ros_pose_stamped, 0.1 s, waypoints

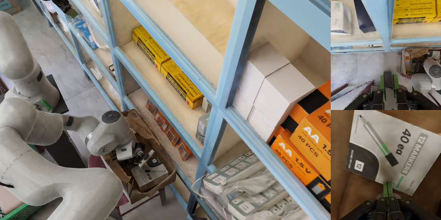R 249 -41 -360, 14 -27 -95, -92 -39 -2, 0. L 225 302 262, 37 4 -93, 11 -99 0, 17. Camera 98 -555 1050, 24 43 -87, 87 -49 0
right_pose: {position: {x: 0.2494, y: -0.0410, z: -0.3602}, orientation: {x: 0.824, y: -0.545, z: 0.134, w: 0.077}}
right_gripper: {position: 0.0003}
left_pose: {position: {x: 0.2255, y: 0.3015, z: 0.2622}, orientation: {x: -0.980, y: -0.052, z: -0.190, w: 0.008}}
left_gripper: {position: 0.0165}

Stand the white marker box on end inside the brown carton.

right_pose: {position: {x: 0.2495, y: -0.0376, z: -0.3760}, orientation: {x: 0.817, y: -0.541, z: 0.166, w: 0.115}}
right_gripper: {position: 0.0011}
left_pose: {position: {x: 0.2251, y: 0.3008, z: 0.2627}, orientation: {x: -0.980, y: -0.054, z: -0.192, w: 0.008}}
left_gripper: {position: 0.0169}
